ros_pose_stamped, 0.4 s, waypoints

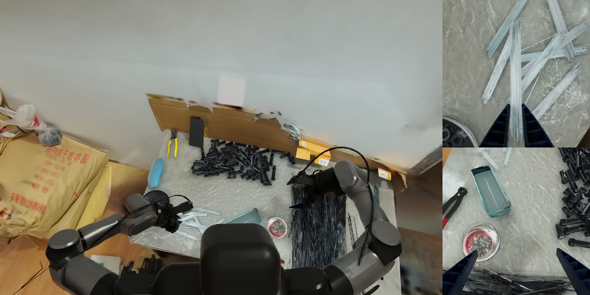R 394 -311 172, 2 59 -81, 100 -4 0, 97. L 333 166 63, 15 -39 -91, -93 -36 0, 13. Camera -12 15 1313, 49 -3 -87, -4 -100 2
right_pose: {position: {x: 0.3941, y: -0.3108, z: 0.1721}, orientation: {x: -0.685, y: -0.660, z: -0.221, w: 0.215}}
right_gripper: {position: 0.0974}
left_pose: {position: {x: 0.3326, y: 0.1657, z: 0.0632}, orientation: {x: 0.805, y: -0.554, z: 0.175, w: 0.123}}
left_gripper: {position: 0.0133}

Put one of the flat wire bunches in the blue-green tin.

right_pose: {position: {x: 0.3940, y: -0.3108, z: 0.1719}, orientation: {x: -0.685, y: -0.660, z: -0.222, w: 0.215}}
right_gripper: {position: 0.0976}
left_pose: {position: {x: 0.3270, y: 0.0210, z: 0.0626}, orientation: {x: 0.789, y: -0.554, z: 0.257, w: 0.064}}
left_gripper: {position: 0.0000}
